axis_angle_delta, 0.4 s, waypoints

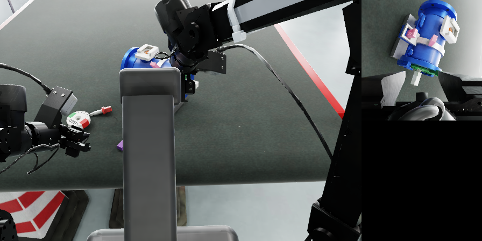R 409 -24 164, 70 13 -70, 71 -5 70, 59. L 283 199 83, 70 -35 -62, 46 89 1, 36. Camera -163 -18 507, 75 -2 -66, -3 -100 -1

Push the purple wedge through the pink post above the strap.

right position: -0.7 -2.4 1.6; rotation: -0.48 -0.27 0.83 9.6; gripper: 6.0
left position: -0.4 -3.8 -3.8; rotation: -0.15 -0.84 -0.51 6.7; gripper: 3.5
